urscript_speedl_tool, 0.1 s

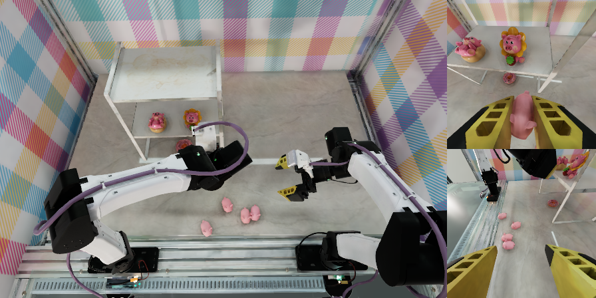R 152 693 298, -88 47 0, 0 2 100, 72. L -65 661 383, -18 60 78, 98 4 19, 23. Camera 854, -1 87 50, 100 1 0

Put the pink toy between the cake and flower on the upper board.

speedl(in_tool([-0.065, -0.094, 0.177, 0.42, 0.04, -0.22]), a=5) # right
rq_move(56) # right
speedl(in_tool([0.159, -0.103, -0.139, -0.68, -0.07, 0.50]), a=5) # left
rq_move(199) # left
